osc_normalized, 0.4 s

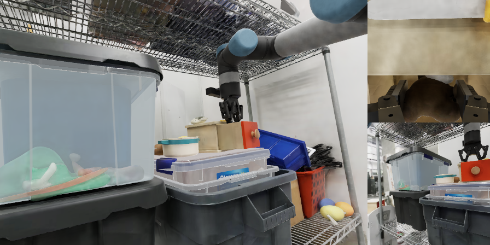R 780 -129 339, 1 0 -100, 33 -95 0, 44. Camera 276 345 287, 88 -47 12, -46 -88 -8

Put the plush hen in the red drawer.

[0.002, 0.003, 0.000, 0.000, 0.004, 0.002, -0.39]
